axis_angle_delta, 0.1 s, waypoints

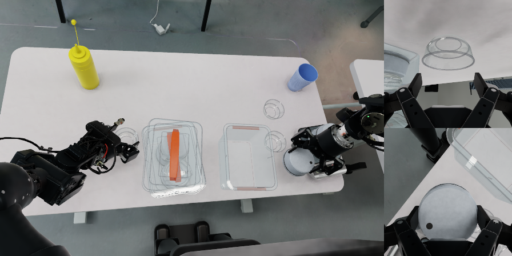R 287 -277 144, -17 19 -97, 77 64 -1, 83. L 408 255 56, 54 -46 -70, 65 76 -1, 87. Camera 138 200 851, 34 -18 -92, -7 -98 17

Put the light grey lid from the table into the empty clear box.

right position: -0.2 4.7 3.2; rotation: 0.12 -0.97 -0.23 0.7; gripper: 7.2
left position: 0.0 0.0 0.0; gripper: 8.7
